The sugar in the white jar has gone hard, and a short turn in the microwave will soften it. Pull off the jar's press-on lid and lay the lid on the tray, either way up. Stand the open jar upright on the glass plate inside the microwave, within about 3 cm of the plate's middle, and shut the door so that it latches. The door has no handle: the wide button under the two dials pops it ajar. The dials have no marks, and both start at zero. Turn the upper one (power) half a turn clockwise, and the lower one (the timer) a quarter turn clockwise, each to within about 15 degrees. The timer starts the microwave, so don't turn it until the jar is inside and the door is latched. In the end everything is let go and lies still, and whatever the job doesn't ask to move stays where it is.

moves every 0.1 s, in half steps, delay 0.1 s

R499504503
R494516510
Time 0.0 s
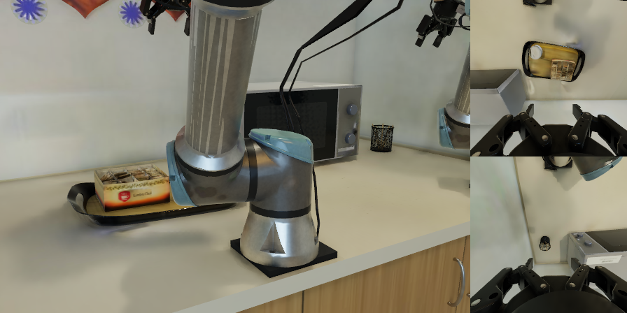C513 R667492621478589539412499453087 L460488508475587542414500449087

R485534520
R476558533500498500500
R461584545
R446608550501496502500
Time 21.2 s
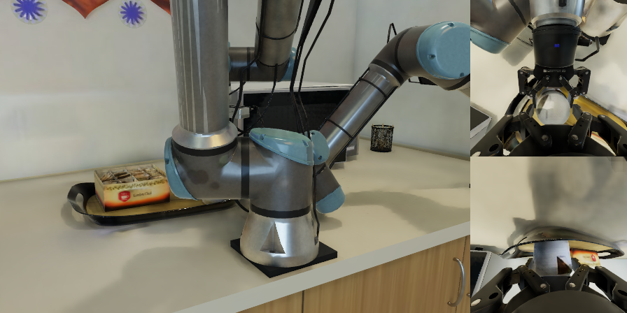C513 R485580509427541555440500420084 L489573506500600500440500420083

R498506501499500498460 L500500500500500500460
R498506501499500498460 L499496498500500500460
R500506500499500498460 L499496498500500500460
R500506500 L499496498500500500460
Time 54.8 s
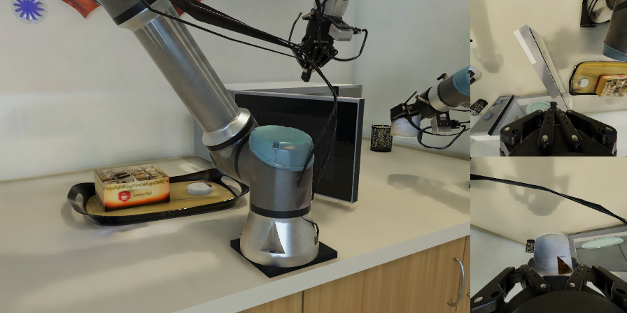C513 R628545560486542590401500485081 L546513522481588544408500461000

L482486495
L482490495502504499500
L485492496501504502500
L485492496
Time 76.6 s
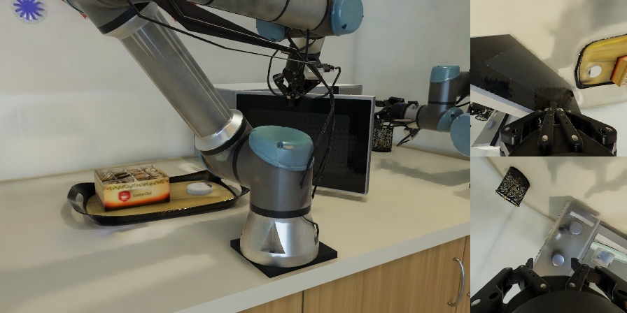C513 R614544610446500584427550453087 L539531532488581557402500479000

L525502544505498502500
L525502544505498502500
L525500544507498501500
L525500544507498501500
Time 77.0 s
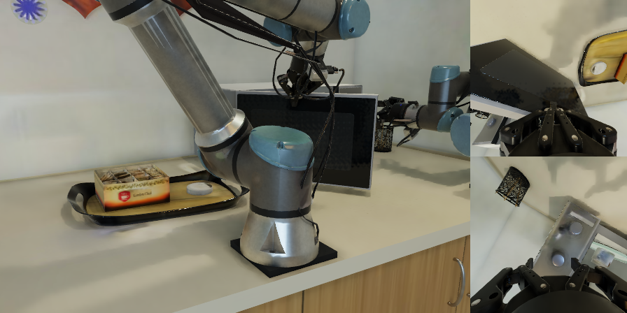C513 R614544610446500584427550453087 L541531537487580558402500479000

L522500543507498501500
L522502543505498502500
L522502543
L525502544505498502500
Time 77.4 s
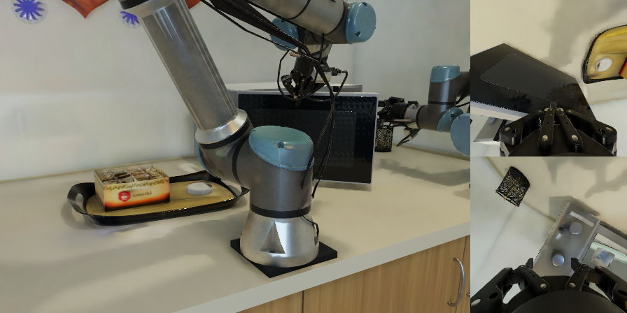C513 R614544610446500584427550453087 L544531542486579560403500478000

L525502544505498502500
L525502544505498502500
L525502544505498502500
L526502545505498502500
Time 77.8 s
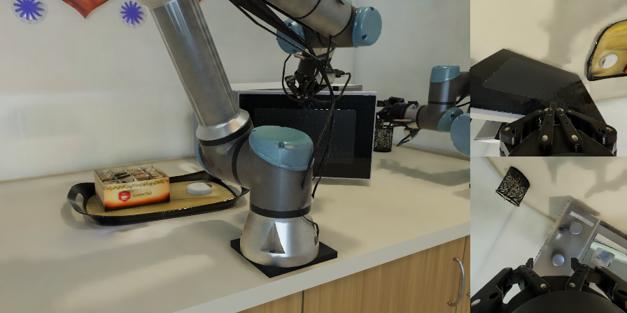C513 R614544610446500584427550453087 L547532547485577562403500477000

L524502542505498502500
L522500543507498501500
L522500543507498501500
L523500544507498501500
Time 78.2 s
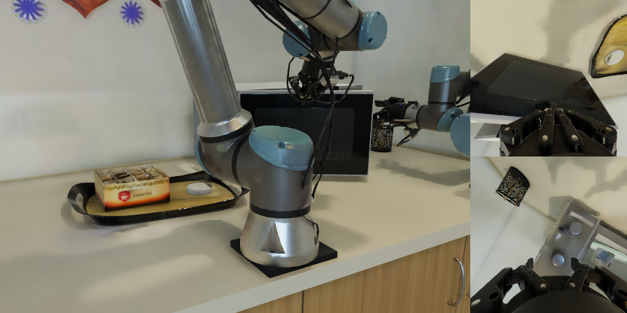C513 R614544610446500584427550453087 L550532552484576563403500476000

L525502544505498502500
L525502544505498502500
L525502544
L526502545505498502500
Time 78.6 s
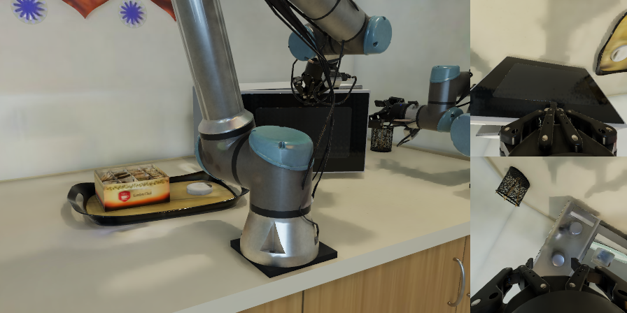C513 R614544610446500584427550453087 L553532557483574565403500475000

L522502543505498502500
L522502543505496502500
L522502543505496502500
L525502544505498502500
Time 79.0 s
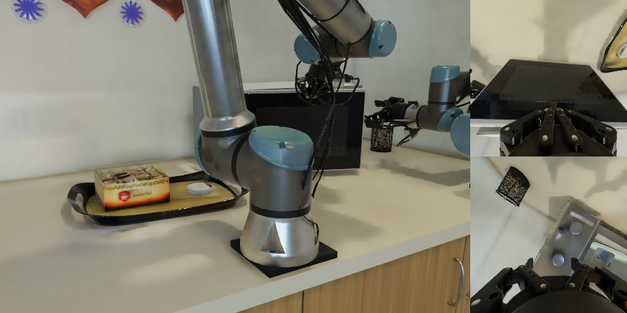C513 R614544610446500584427550453087 L556532562482573566403500474000

L525502544505498502500
L525502544507498501500
L525502544507498501500
L526502545507498501500
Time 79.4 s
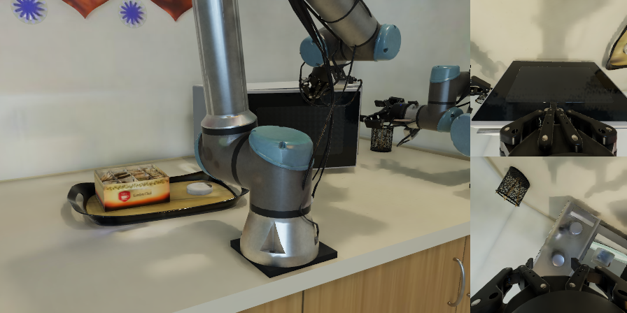C513 R614544610446500584427550453087 L559533568481571568404500473000

L524500542
L524500542
L522502543505498502500
L523502544
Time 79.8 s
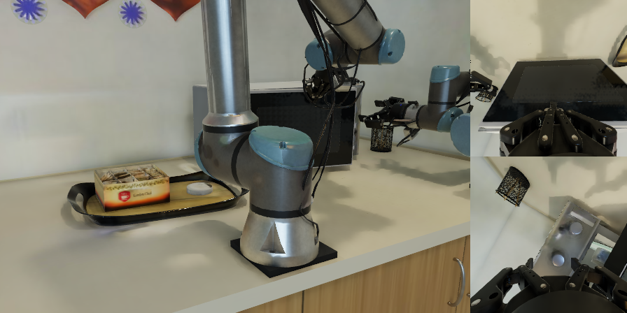C513 R614544610446500584427550453087 L562533573480569569404500473000

L523502544505496502500
L522502543505498502500
L523502540505498502500
L521502536
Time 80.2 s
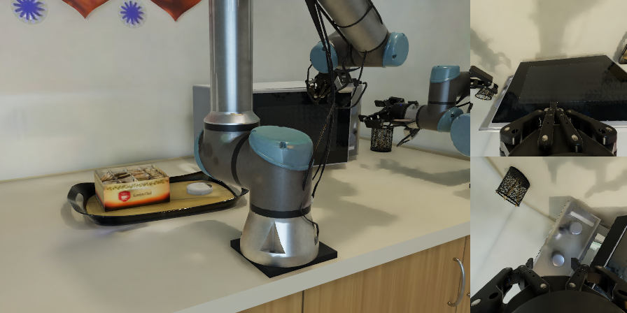C513 R614544610446500584427550453087 L564533577479568570404500472000

L519502535505498502500
L517502532
L515500526
L511500524
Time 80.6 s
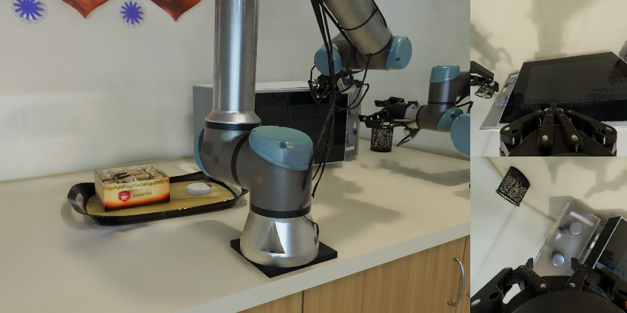C513 R614544610446500584427550453087 L567533581478566572404500471000

L508500523
L508500521503498501500
L508502521
L507502519
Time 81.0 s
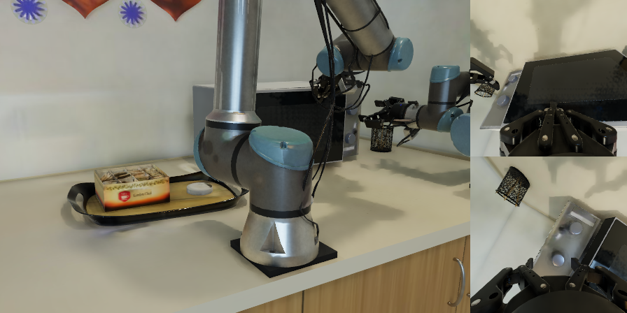C513 R614544610446500584427550453087 L568533584478566572404500471000

L506502517
L506500517
L503500516
L502500514
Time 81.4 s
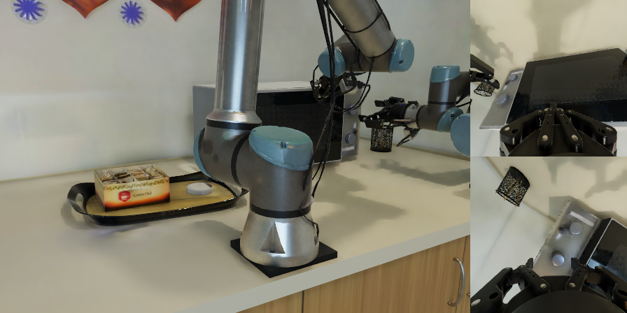C513 R614544610446500584427550453087 L569534586477565572405500470000

L503500512
L503500512503500501500
L502500510
L500500509
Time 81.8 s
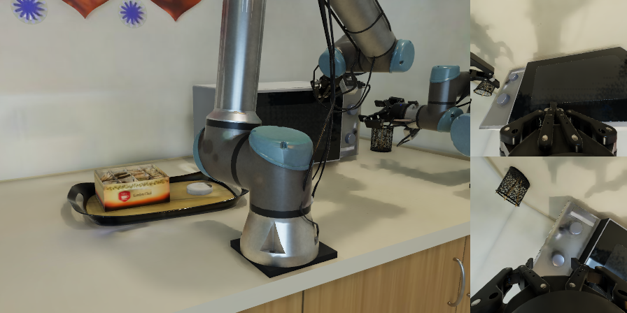C513 R614544610446500584427550453087 L569534587477565573405500470000

L498500510
L497500508
L495500509
L495500509
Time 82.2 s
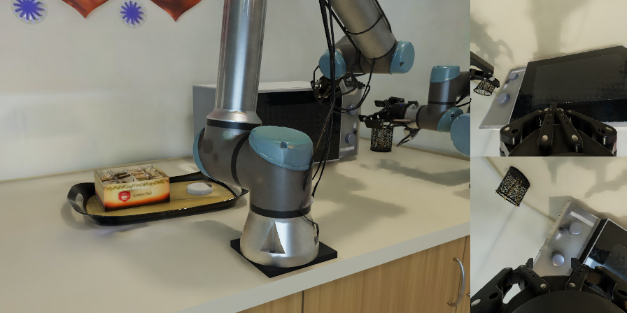C513 R614544610446500584427550453087 L569534588477564573405500470000

L494500510
L494500510
L494500510
L494500510
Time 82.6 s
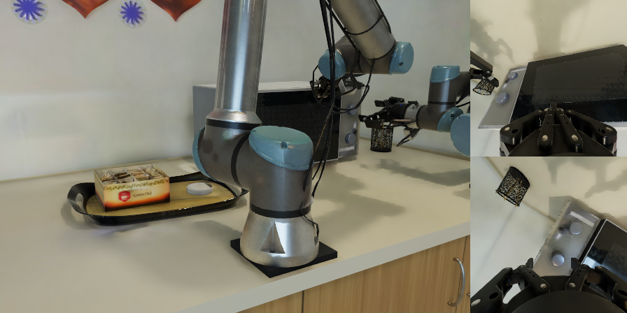C513 R614544610446500584427550453087 L569534589477564573404500470000

L494500507
L495500504
L497500504
L496500502
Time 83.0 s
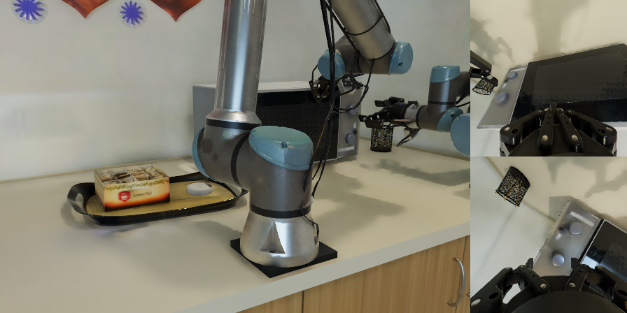C513 R614544610446500584427550453087 L568534590477564573404500470000

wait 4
L497500504
L495500504
L494500505
L494500507
L494500505
L495500504
L495500504
L495500504
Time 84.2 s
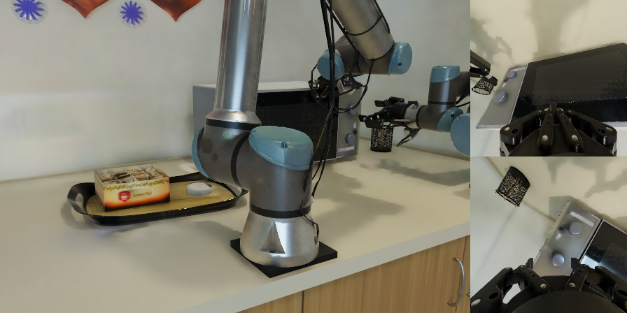C513 R614544610446500584427550453087 L568534590477564573404500470000

L495500504
L495500504
L495500504
L497500504
L497500504
L497500504
L497500504
L497500504
L497500504
L497500504
L497500504
L497500504
L497500504
L497500504
L497500504
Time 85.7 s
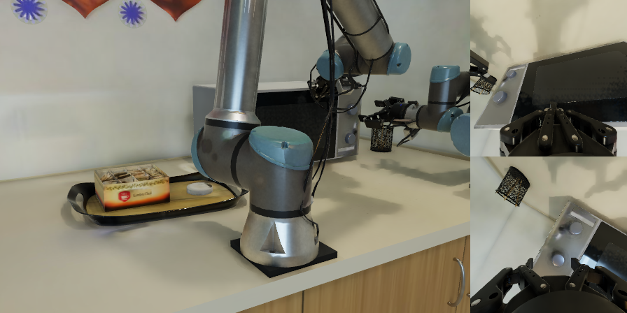C513 R614544610446500584427550453087 L567534591477564573405500470000

L497500504
L497500504
L500500500
hold
L501500497
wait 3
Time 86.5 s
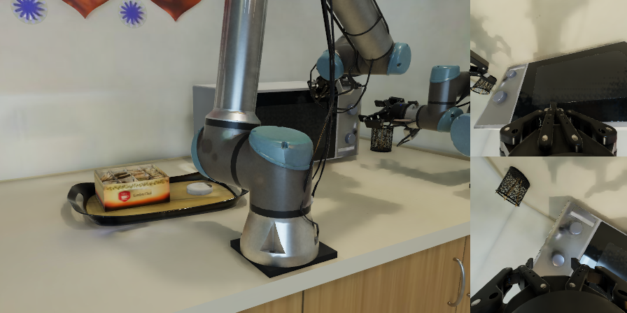C513 R614544610446500584427550453087 L567534591477564573405500470000

hold
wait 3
L512466470500500500514
L523434441500500500505
L508402414500500500531
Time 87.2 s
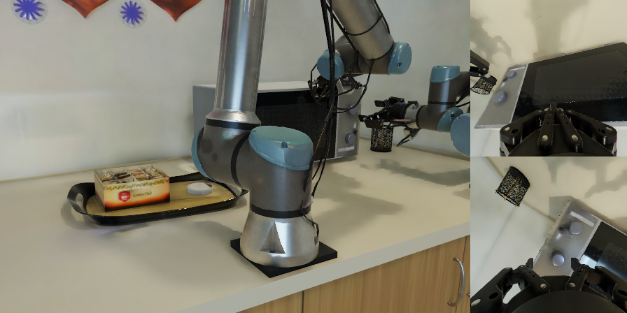C513 R614544610446500584427550453087 L568532589477564573405500470000

L490380394500500500531
L466368386500500500540
L466396410500500500540
L457394410500500500540
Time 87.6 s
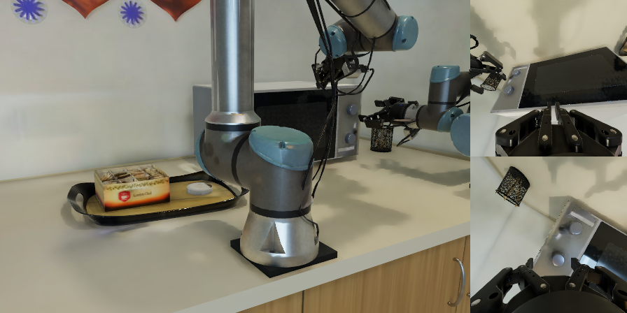C513 R614544610446500584427550453087 L567518577477564573405500470028

L452392408500500500540
L445380398500500500540
L455404417500500500539
L466430443500500500536
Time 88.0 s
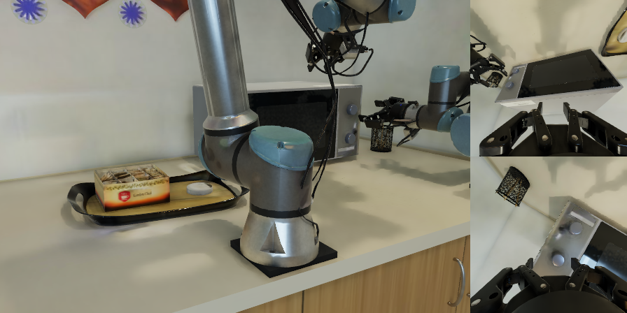C513 R614544610446500584427550453087 L562505566477564573405500470059

L480460467500500500528
L491480485500500500514
L497490493500500500506
L499494498
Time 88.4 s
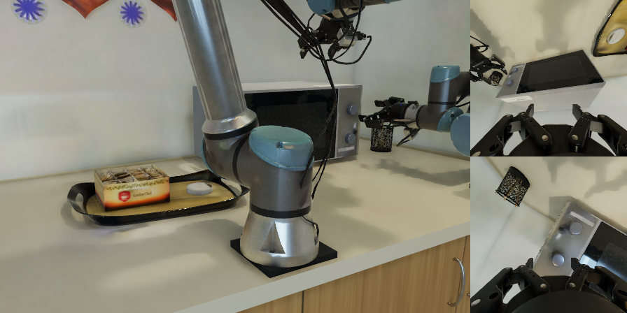C513 R614544610446500584427550453087 L559500562477564573405500470087

hold
hold
hold
hold
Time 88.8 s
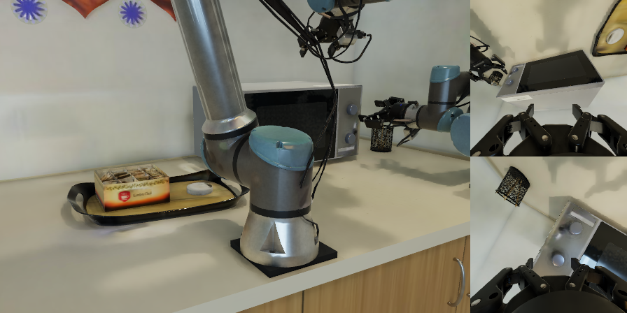C513 R614544610446500584427550453087 L559499562477564573405500470087

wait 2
R492500502500500500491
R482500504500500500491
R476500505500500500491
R474498506
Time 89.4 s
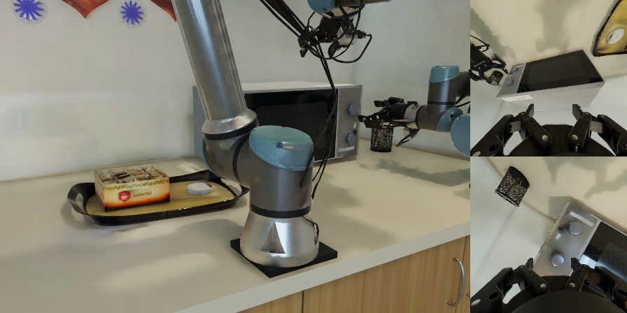C513 R613544610446501584427550453080 L559500562477564573405500470087

R474500506502500499489
R475500507502500499491
R477500507500500500491
R477500507500500500491
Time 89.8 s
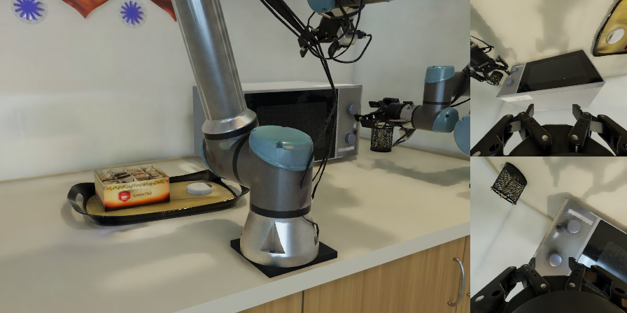C513 R610545611446501584427550453072 L559500562477564573405500470087

R478498506
R482498504
R486498507501500502493
R488498508501500502493
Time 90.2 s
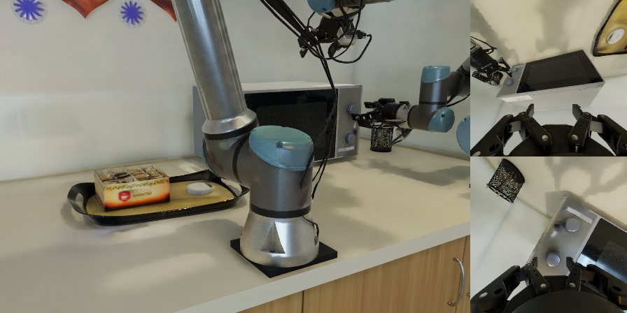C513 R608545612446501584427550453069 L559500562477564573405500470087

R489498510501500502493
R489498510
R491498509
R491498509
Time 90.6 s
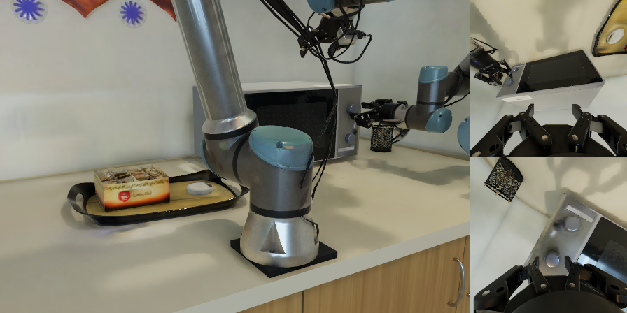C513 R607545613446500584427550453062 L559500562477564573405500470087

R493500508
R493500508500500500493
R494500507500500500493
R494498507500500500493
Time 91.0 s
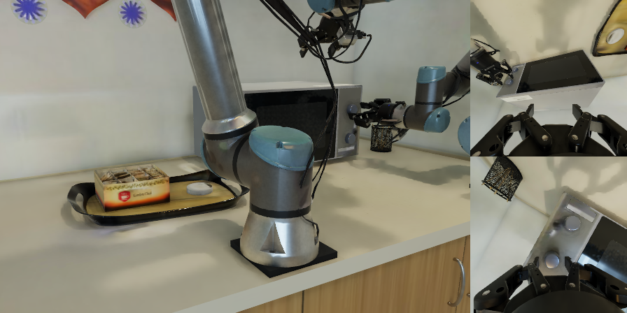C513 R606545614446500584427550453062 L559500562477564573405500470087

R494498507
R494498507
R494498507
R494500507
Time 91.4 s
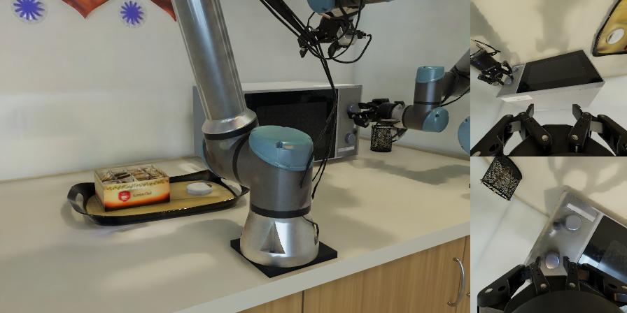C513 R605545614446500584427550453055 L559500562477564573405500470087

R494500507
R495500509
R495498509
R496498506
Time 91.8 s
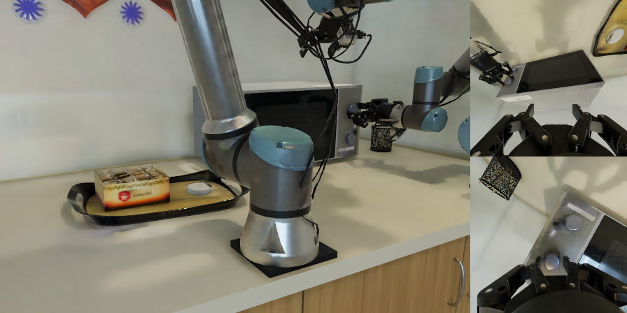C513 R605545615446501584427550453055 L559500562477564573405500470087

R497498504
R497498504
hold
hold
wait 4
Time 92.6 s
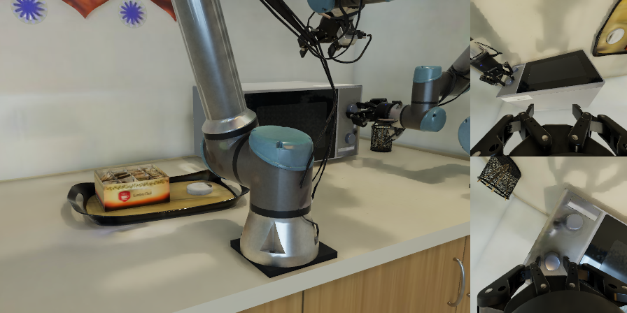C513 R604545616446500584427550453055 L559500562477564573405500470087

R502500499500500500483
R502500499500500500483
R502500499500500500483
hold
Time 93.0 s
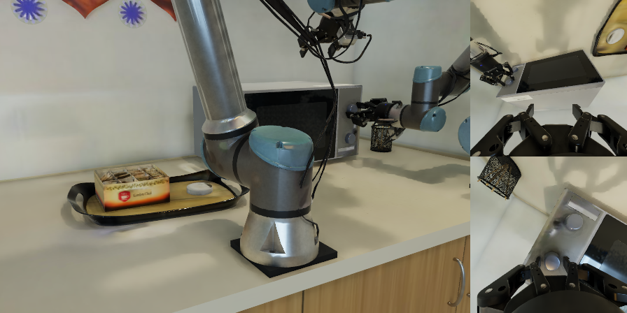C513 R604544616446500584427550453044 L559500562477564573405500470087

R502500499500500500495
R502500499
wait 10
R502500499476502538500
R502500499452502576500
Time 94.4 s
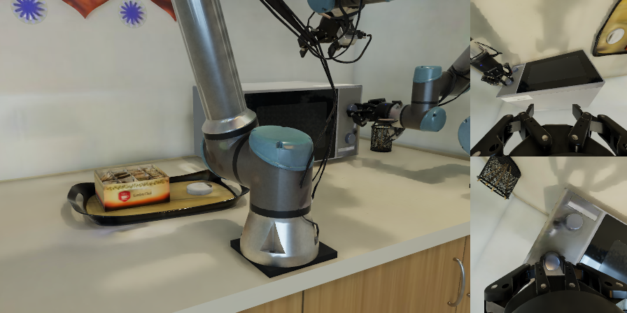C513 R604544616446500584427549452040 L559500562477564573405500470087

R502500499427500614500
R501500502412500637500
R500500500500500500500
R500500500500500500500
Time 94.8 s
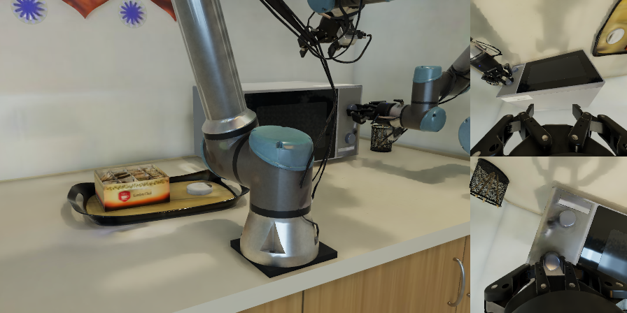C513 R604544616446500584420533449039 L559500562477564573405500470087

R502498499
R503498496504500494500
R503498496
R502500499
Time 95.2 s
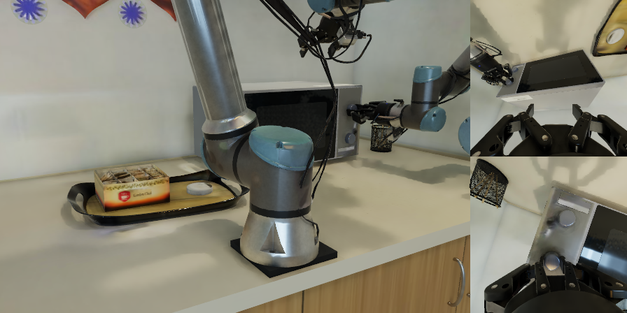C513 R604544615446500584421534449039 L559500562477564573405500470087

R500502500
hold
hold
hold
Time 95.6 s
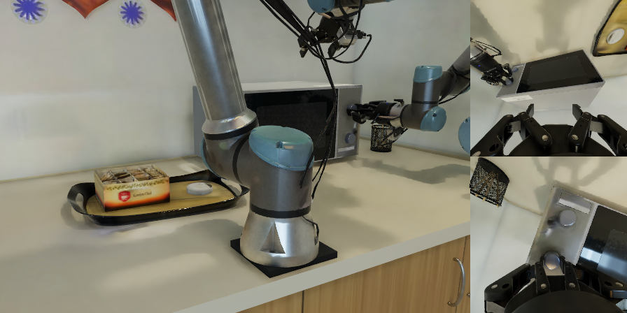C513 R604544615446500584421535449039 L559500562477564573405500470087

hold
hold
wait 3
R500500500500500500516
R500500500500500500516
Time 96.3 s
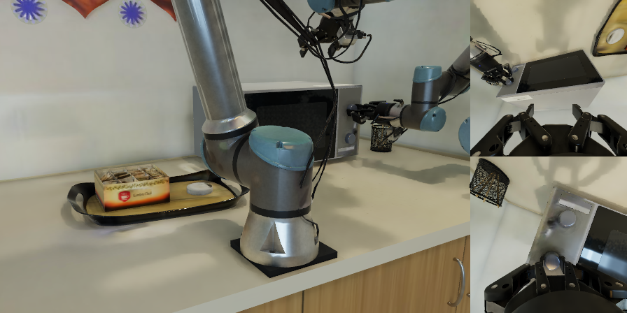C513 R604544616446500584421535450039 L559500562477564573405500470087

R500500500500500500516
R500500500500500500516
R500500500500500500505
hold
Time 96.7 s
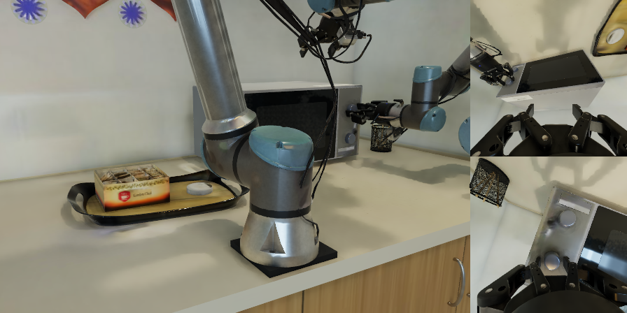C513 R604544616446500584421535450055 L559500562477564573405500470087

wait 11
R501502502
hold
hold
hold
hold
hold
hold
R500500500500500500484
R500500500500500500484
R500500500500500500484
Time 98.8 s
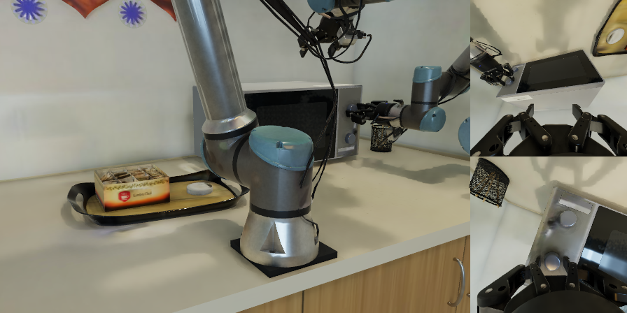C513 R604544616446500584421535450055 L559500562477564573405500470087

hold
R500500500500500500495
hold
hold
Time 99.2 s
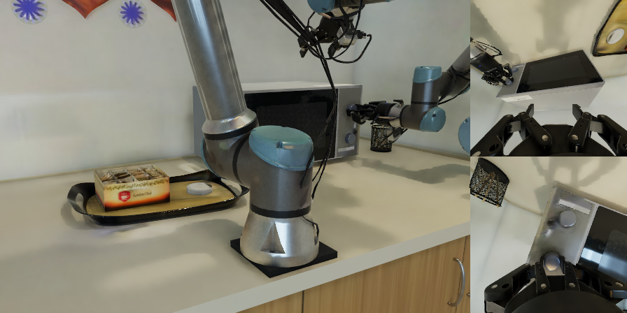C513 R604545616446500584421535449039 L559500562477564573405500470087

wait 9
R500500500476500538500
R500500500452500576500
R500500500430500610500
R500500500414500633500
R500500500407500645500
